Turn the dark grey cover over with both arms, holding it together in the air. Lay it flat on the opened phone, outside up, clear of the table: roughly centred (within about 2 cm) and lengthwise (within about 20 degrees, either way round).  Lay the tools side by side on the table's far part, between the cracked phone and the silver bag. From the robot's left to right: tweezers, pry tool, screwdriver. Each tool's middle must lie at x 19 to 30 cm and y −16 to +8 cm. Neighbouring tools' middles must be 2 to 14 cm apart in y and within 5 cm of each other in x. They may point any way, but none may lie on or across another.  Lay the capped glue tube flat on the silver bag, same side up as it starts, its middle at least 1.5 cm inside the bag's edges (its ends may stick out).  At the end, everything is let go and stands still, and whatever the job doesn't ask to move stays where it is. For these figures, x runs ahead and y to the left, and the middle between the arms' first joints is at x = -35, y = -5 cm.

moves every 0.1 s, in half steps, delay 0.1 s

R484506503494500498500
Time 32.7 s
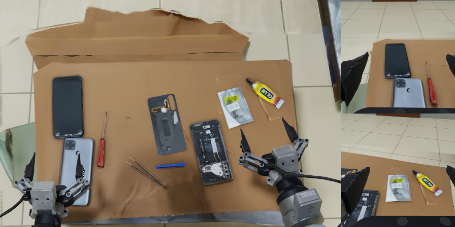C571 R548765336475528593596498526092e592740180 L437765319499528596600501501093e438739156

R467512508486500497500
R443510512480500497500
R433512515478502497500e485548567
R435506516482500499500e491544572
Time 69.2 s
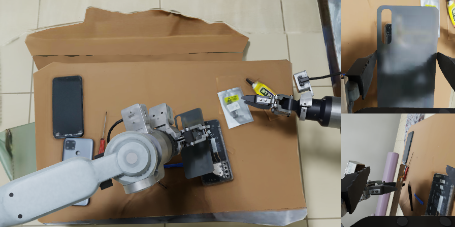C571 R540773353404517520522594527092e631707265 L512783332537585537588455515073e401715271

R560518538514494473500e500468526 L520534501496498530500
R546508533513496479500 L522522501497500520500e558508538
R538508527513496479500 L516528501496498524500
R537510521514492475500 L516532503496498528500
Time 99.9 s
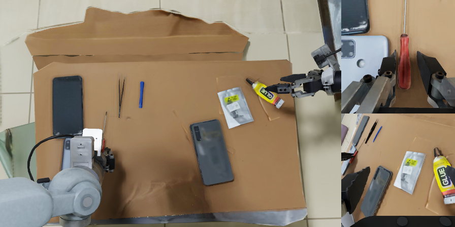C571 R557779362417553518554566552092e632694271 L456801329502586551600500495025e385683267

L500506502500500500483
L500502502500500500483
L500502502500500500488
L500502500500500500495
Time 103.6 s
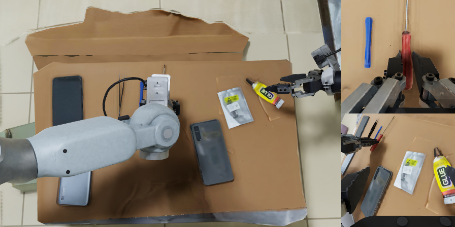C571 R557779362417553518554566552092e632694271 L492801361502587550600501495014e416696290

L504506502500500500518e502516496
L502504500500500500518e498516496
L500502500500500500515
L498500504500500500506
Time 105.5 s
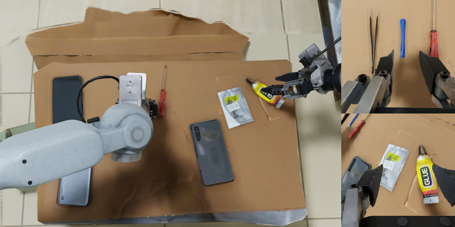C571 R558786364432570520563542565062e632691272 L476789356502587550600501495031e400690281

R496510502507496488500e497484508 L465480484
R498518502509494483500 L451476477
R492516501511492481500 L436472476
R492508499507494488500 L463482481e466498464
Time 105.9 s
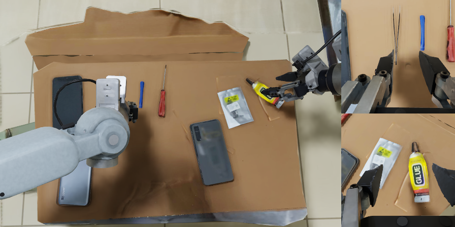C571 R558789366440576523565530570062e632689273 L466784352502587550600501495031e391687273

R490510497505494490500 L465486482e468502464
R498516502507494484500 L461482479
R492514499507494486500 L457480483
R492508499507494490500 L471482488
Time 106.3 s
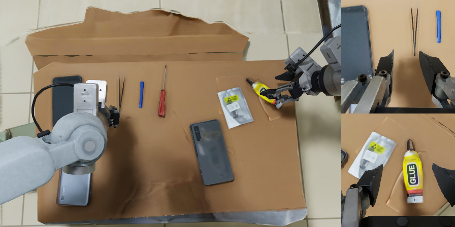C571 R558791366446580525565521573062e632689273 L457780349502587550600501495031e384685266

R496508500505496492500 L479488489
R496510502507496488500 L483492491
R496514500507494486500e493488514 L485494491
R490512497505494488500e493488514 L484494493
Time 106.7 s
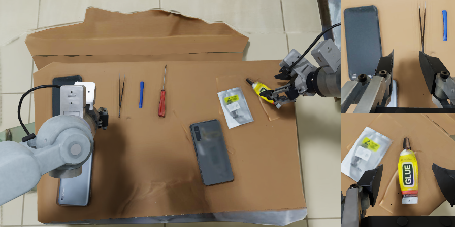C571 R558793366452583527564512576062e631689274 L453778347502587550600501495031e381683261

R494510500505494488500 L486494493
R494510500507494490500 L488496493
R496506500504498494500 L494498496
R496510498502496494500
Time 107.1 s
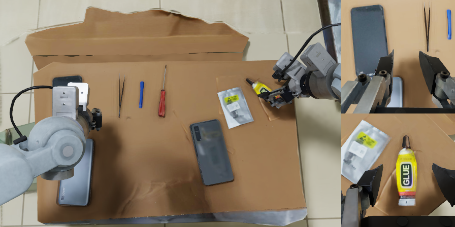C571 R557795367457585530563505578062e630688276 L450777346502587550600501495031e379683259

R496514500505494488500
R496510500505498492500
R492502497e498490506
R498500498e498490506
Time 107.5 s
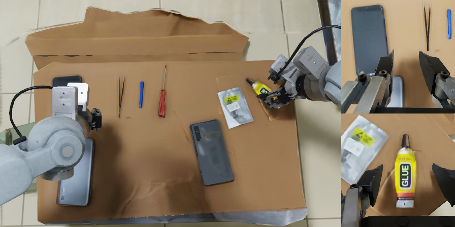C571 R557797367460586531562500579062e630688277 L451777346502587550600501495031e379683259

R500500498
hold
hold
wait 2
R498506500500500500486
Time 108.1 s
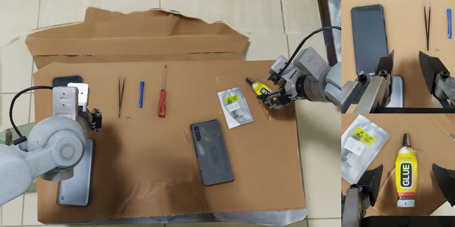C571 R557797367461587531561500579062e630687277 L451777346502587550600501495031e379683259

R498512500500500500486
R498512500498500500490
R500514498
R500516500
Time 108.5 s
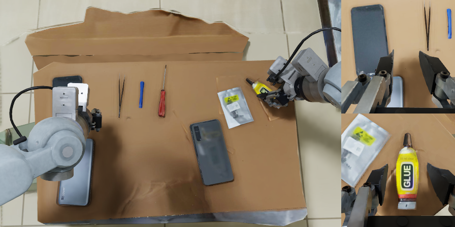C571 R557798367460587531561500579049e629687278 L451777346502587550600501495031e379682259

R502516498
R502514498
R502516500e495494510
R500514498e493492510
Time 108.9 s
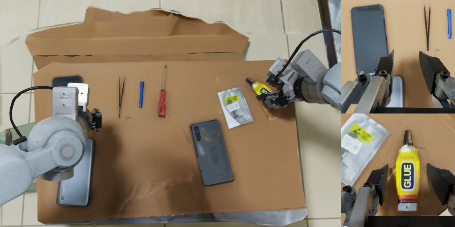C571 R556801367460586530562501579049e628688279 L451777346502587550600501495031e379682259

R504508500
R502504502
R500504502
R500506502
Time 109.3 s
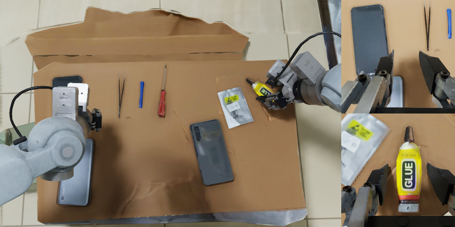C571 R557802367460587531561500579049e628687280 L451777346502587550600501495031e379682259

R500508500
R502508498
R502508498
R502510498
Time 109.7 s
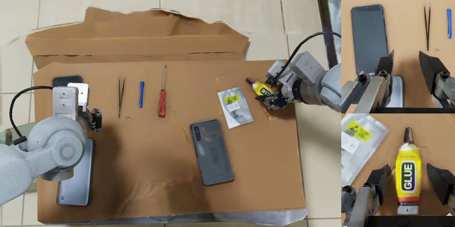C571 R557803367460586531561500579049e627687280 L451777346502587550600501495031e379682259

R500500500
R500500500500500500500
hold
hold
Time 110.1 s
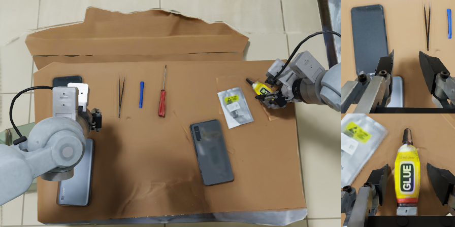C571 R556803368460586531561500579049e627687280 L451777346502587550600501495031e379682259

R500500498500500500475
R500500500500500500475
R500500500500500500483
R500500500500500500493
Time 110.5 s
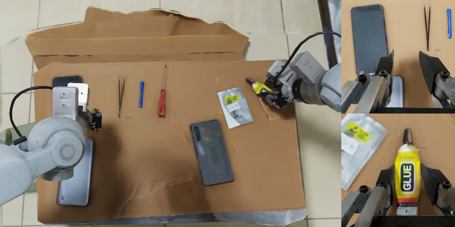C571 R556803368460586531561500579032e628687280 L451777346502587550600501495031e379682259

R500494500500500500493
R500488500500500500493
R500470502
R498456502
R498466504
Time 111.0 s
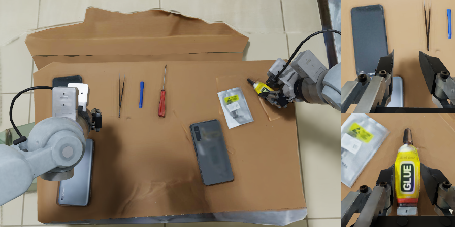C571 R557798367460586531562500579032e628686279 L451777346502587550600501495031e379682259

R496486504
hold
hold
R490494495500506500490
R481492491500512500490
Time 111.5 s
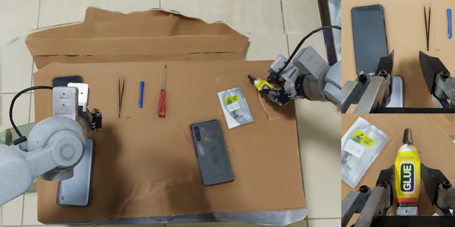C571 R557796368461586532563500577032e629685278 L451777346502587550600501494031e379682259

R459490479500520500490
R448490470498528500490
R434494463498530502490
R438500468500528502490
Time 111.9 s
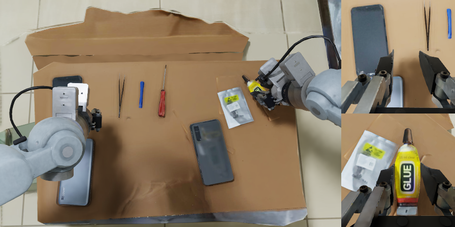C571 R549795364469587540579499562032e629687278 L451777346502587550600501494031e379682259

R456502473500514502490e489500517
R467506482500510502490e487494519
R479512489500514498490
R473514484500512500490
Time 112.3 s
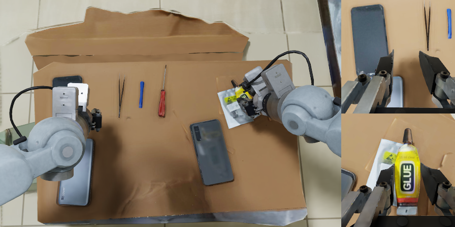C571 R542796360474586543586500552032e627689281 L451777346502587550600501494031e379682259

R475512486500508500490
R484506493500506500490
R488506495
R494512498e491494511
